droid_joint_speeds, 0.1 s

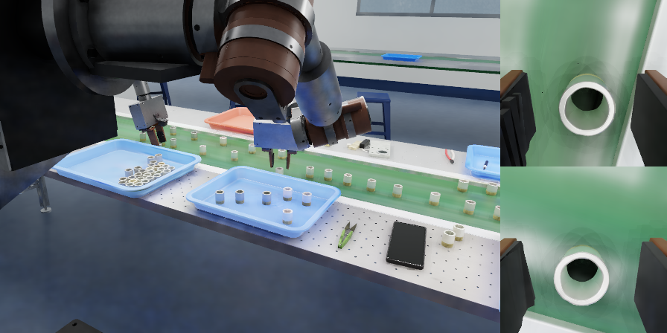R joints -41 85 71 -58 18 88 10, 623 -152 42, 24 9 -97, 29 -96 -1, 40. L joints -131 -72 122 -72 -45 88 41, 608 312 36, 5 -25 -97, -98 -22 0, 40. Camera -392 -647 478, 80 47 -37, 51 -86 0

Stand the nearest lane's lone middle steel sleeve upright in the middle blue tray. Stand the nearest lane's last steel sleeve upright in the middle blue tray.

[-0.02, 0.02, 0.00, 0.06, -0.02, -0.07, -0.01, 0.43, 0.04, -0.02, 0.01, 0.05, 0.02, -0.04, 0.01, 0.44]
